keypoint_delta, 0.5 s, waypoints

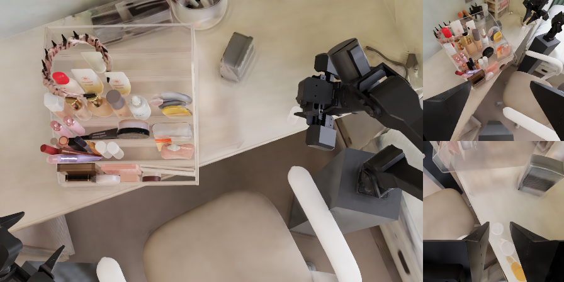R 186 1053 328, -56 82 13, 14 -6 99, 30. L -288 888 54, 47 63 61, 79 0 -61, 86. Camera 1179, 0 97 23, 100 0 0

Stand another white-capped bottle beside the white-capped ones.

R345422526512510516532510520 L502500504499504495499505496
